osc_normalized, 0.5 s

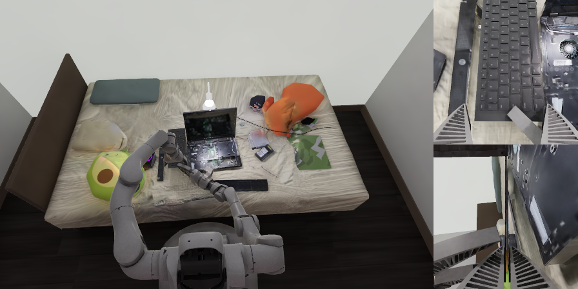R 636 156 46, 62 77 -10, -14 -1 -99, 6. L 645 175 66, 19 3 -98, 7 -100 -2, 120. Camera -137 -35 1422, 56 -3 -83, -5 -100 0

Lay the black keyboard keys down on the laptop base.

[-0.002, -0.003, -0.006, 0.000, 0.000, 0.000, 1.00, -0.072, 0.273, 0.226, 0.000, 0.000, 0.000, -1.00]
